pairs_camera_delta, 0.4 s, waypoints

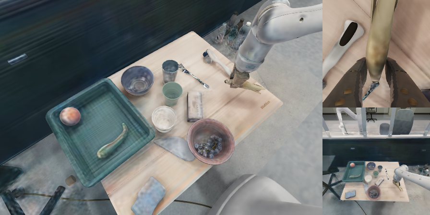R 310 -107 680, 0 45 89, -16 88 -45, 30. Camera 617, 0 -45 -89

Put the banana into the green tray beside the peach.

position x=-78 y=-9 z=-79 rotation rx=-0.2 ry=-3.2 rz=-6.1 grip=-30
